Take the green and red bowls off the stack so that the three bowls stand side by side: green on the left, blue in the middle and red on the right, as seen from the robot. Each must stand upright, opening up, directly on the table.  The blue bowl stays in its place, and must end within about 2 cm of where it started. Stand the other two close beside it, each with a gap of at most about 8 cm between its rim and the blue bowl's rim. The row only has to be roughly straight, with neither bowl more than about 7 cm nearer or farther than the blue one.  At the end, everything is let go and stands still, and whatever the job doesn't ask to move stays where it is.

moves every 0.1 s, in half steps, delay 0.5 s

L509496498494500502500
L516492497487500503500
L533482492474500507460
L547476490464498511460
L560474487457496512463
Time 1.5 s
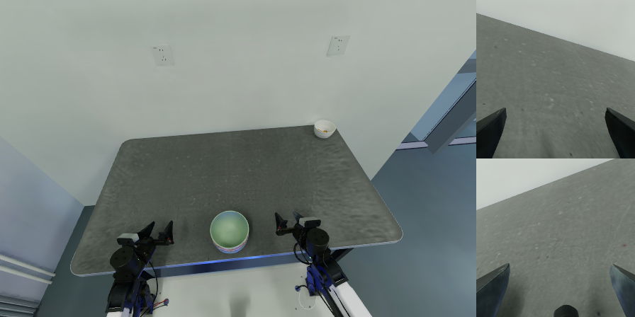C548 R542687344462527589588541525086 L425683332520521596592463489086

L563476484454492514483
L568484483451492514494
L569490481453492513500
L569498479453492513500
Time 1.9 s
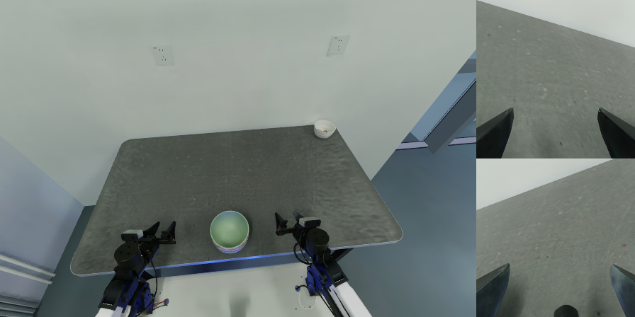C548 R542687344462527589588541525086 L434679330523539589593466491048

L569502479451494514500
L565510480451494514500
L562516477451498514500
L549522477455498513500
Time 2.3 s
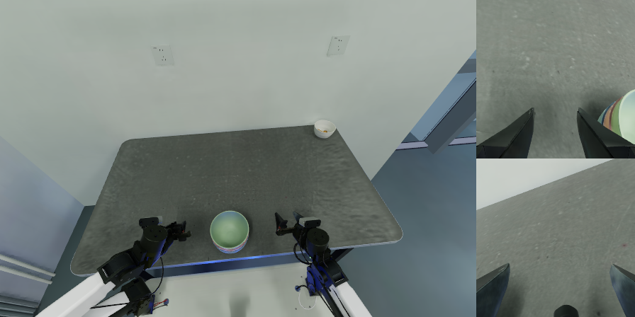C548 R542687344462527589588541525086 L450675328518567572596473501037

L537522481462500512500
L521518487475500508500
L510512491487500506500
L502506496494498505500
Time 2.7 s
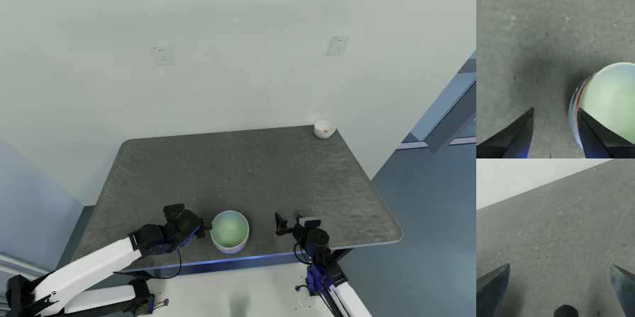C548 R542687344462527589588541525086 L462676325511585551598482508037

hold
hold
hold
hold
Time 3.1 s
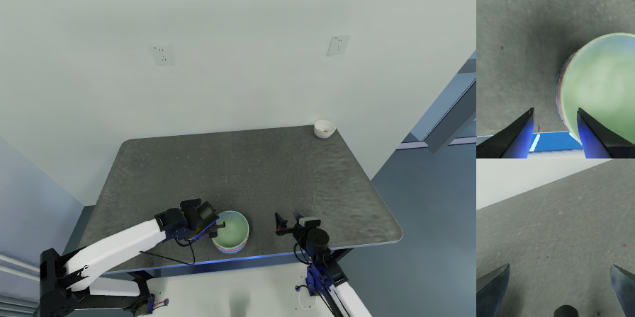C548 R542687344462527589588541525086 L468679323507593536599488511037

hold
hold
hold
hold
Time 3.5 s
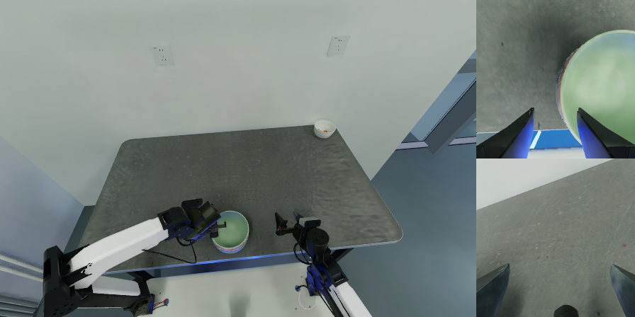C548 R542687344462527589588541525086 L468680323506594535599489512037

L502512506
L509522510
L513536515501500499494
L513544518501500499494
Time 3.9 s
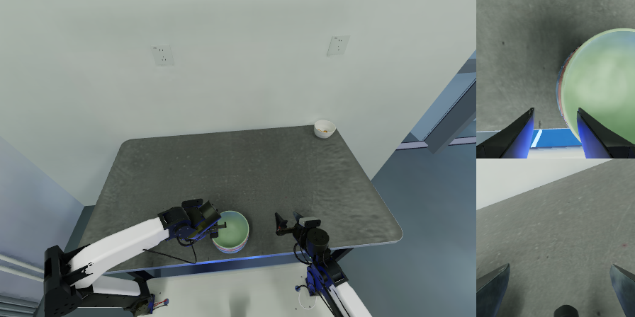C548 R542687344462527589588541525086 L468680323506594534599490512037

L510540518501500499488
L506534516501502499491
L504522510501502499487
L502514506499502499491
L501508504499502499480
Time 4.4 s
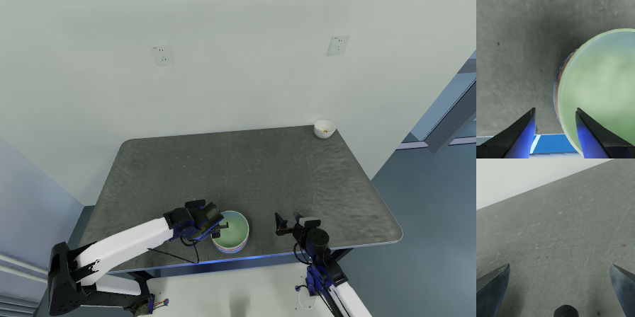C548 R542687344462527589588541525086 L470686325505594535599490512030

L500506503499502499484
L500504500499502501495
L500504500499502501495
L500496500500500500495
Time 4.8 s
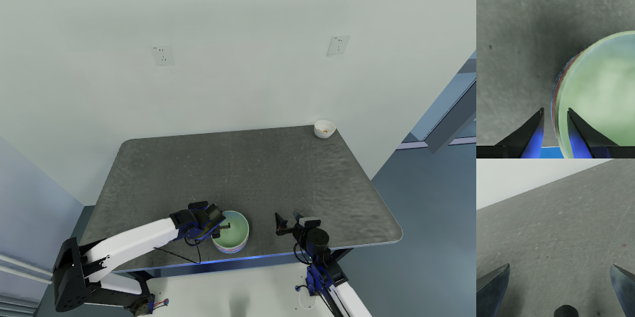C548 R542687344462527589588541525086 L470690327506593535599489512011

L500488500
L500464500
L501442501
L500428500
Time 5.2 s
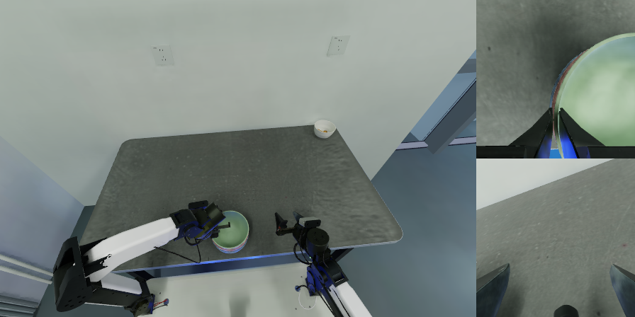C548 R542687344462527589588541525086 L470690327506593535599489512006

L495424497
L488444495
L483464496
L487484498
L496492501
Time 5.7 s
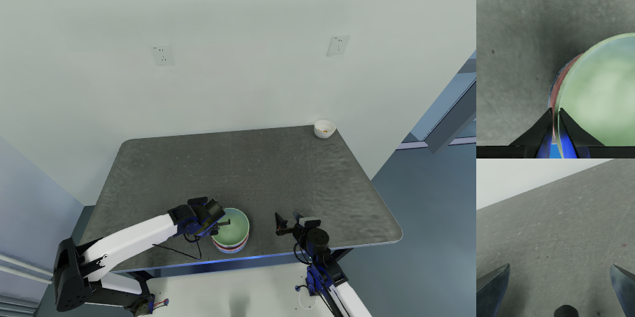C548 R542687344462527589588541525086 L470681328506593535599489512006

L500494500
L501494501
L501494501
L501494501
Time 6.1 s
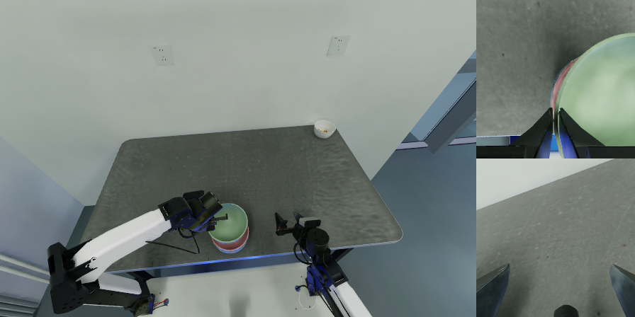C548 R542687344462527589588541525086 L468674327505594535599490512006

L503496500
hold
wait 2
R495498497495500497500 L485496498
R486494494489498494500 L470492497
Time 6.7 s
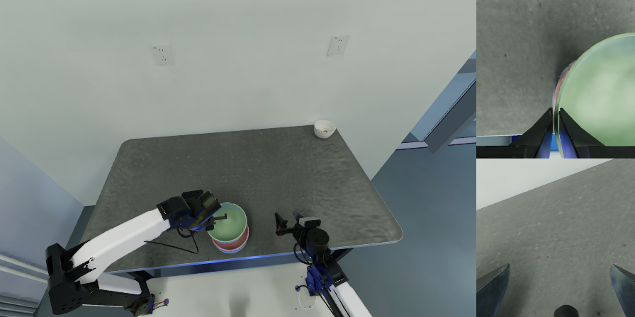C548 R542687344462527589588541525086 L468673327505593535599490512006

R472484487479500489460 L428496492
R461480484470500484460 L397502487
R452480479463502479464 L376508484
R448484474459504478483 L372516483497504503495
R445490471459504478494 L378544483497506503495
R445494471459504478500 L388564482497508503495
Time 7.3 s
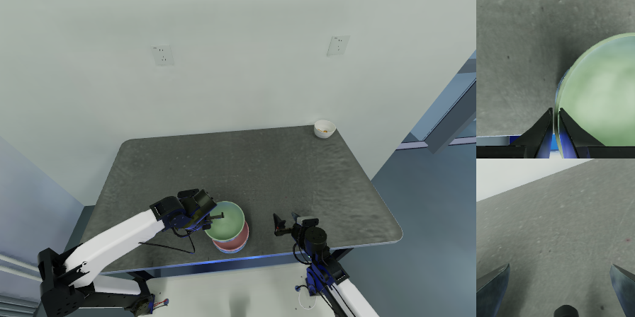C548 R537686342461538584589538524062 L460671327507593536598488513006

R445500468459502478500 L419580487499510501495
R445502468459502478500 L444584494501510499495
R448510469457500476500 L474582501502508496495
R449516467457498476500 L491574505503506497495
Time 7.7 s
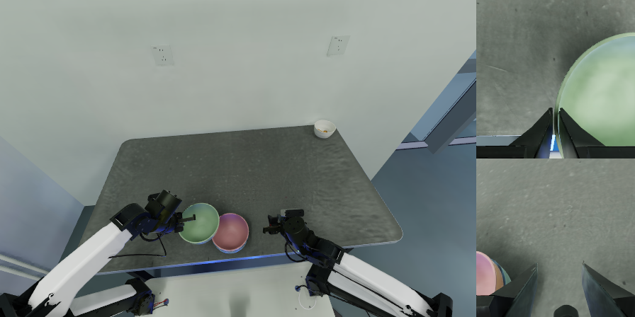C548 R525683336467564569594530518036 L435676324505593535598489516006

R462522472462498478500 L504558507503504497495
R472524477467500481500 L505548506
R485518484478500487500 L505532506
R494514490488500492500 L505522503
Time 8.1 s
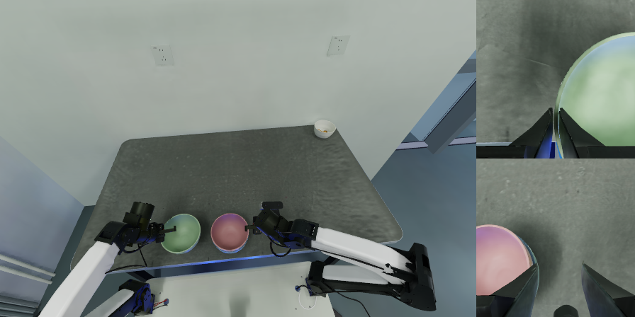C548 R515682332476581553597521513036 L424690321505594534599490514005

R500506497493500495500 L505510503
L504506502
L503504500
R503502500 L504504499
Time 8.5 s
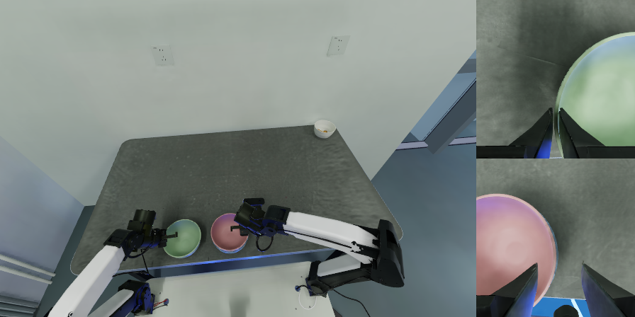C548 R508686327485593534599513510036 L424700322505594534599490512005

R503502500 L503504497
L503504497
L503504497
L501502499
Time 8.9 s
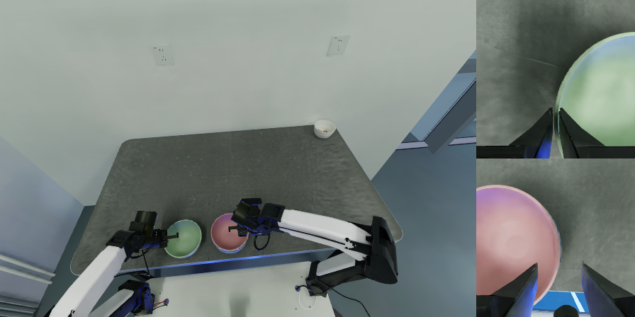C548 R507687327485594532599512510036 L424700322506593535599490512005

hold
hold
R498510504 L500502497500500500535
R497520505 L500502497500500500535
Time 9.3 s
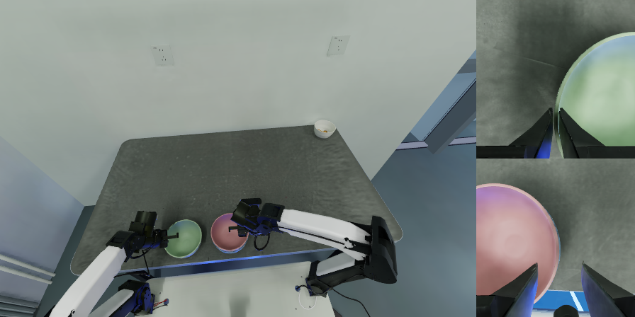C548 R508687327486594531599511510036 L424701323506593535599489512005

R492534509501500501495 L499494499500500500526
R490540509501500501495 L497486497500500500507
R488536511501500501488 L495458486
R491530511501500501491 L493432477
R494520508501498501487 L492428473
